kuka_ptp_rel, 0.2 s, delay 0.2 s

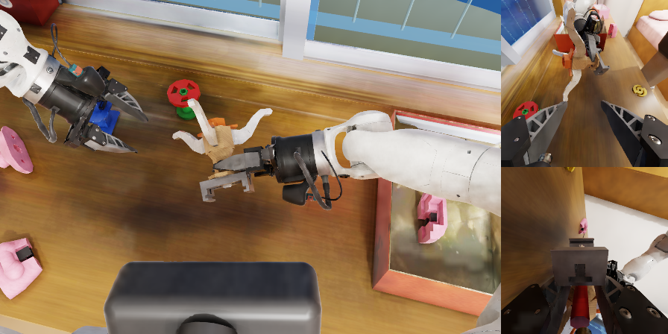R joints -13 -46 -23 -84 -60 -25 -43, 399 32 152, -5 97 -22, -37 19 91, 30. L joints -27 -43 57 -75 -71 -19 -67, 438 187 188, -13 -70 -70, -98 18 0, 60. Camera 0 -25 854, 49 2 -87, 2 -100 -1

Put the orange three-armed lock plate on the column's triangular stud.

R: PTP_REL {A1 -0.28, A2 -0.53, A3 0.21, A4 -0.03, A5 8.58, A6 -4.04, A7 4.71}
R: GRIP(0.0)
